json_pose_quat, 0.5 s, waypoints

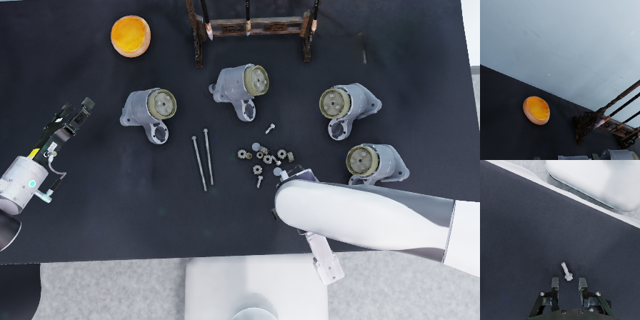R 333 -62 37, 0 0 -100, -46 89 0, 27. L 499 363 168, 88 -30 -36, -3 -80 60, 69. Camera 294 10 868, 16 5 -99, 4 -100 -4
{"right": {"position": [0.333, -0.062, 0.037], "rotation": [0.000, 0.238, -0.971, 0.000], "gripper": 0.027}, "left": {"position": [0.499, 0.363, 0.168], "rotation": [0.278, 0.810, 0.149, 0.494], "gripper": 0.069}}

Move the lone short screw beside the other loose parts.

{"right": {"position": [0.335, -0.058, 0.009], "rotation": [0.001, 0.239, -0.971, 0.001]}, "left": {"rotation": [0.278, 0.810, 0.148, 0.494]}}
